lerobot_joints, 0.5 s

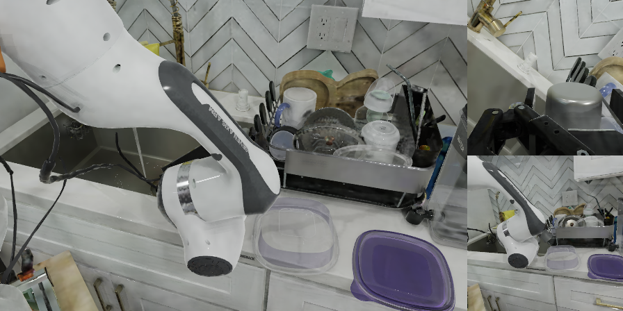R joints -22 0 8 -154 119 102 -15, 531 90 118, 70 71 1, 57 -57 60, 80. Camera 119 -439 569, 48 64 -60, 80 -60 0
{"j1.pos": -22.0, "j2.pos": 0.1, "j3.pos": 8.1, "j4.pos": -153.6, "j5.pos": 118.6, "j6.pos": 101.9, "j7.pos": -14.9, "grip.pos": 90}

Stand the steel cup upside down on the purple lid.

{"j1.pos": -21.8, "j2.pos": 2.3, "j3.pos": 8.8, "j4.pos": -153.0, "j5.pos": 121.7, "j6.pos": 101.9, "j7.pos": -17.5, "grip.pos": 90}
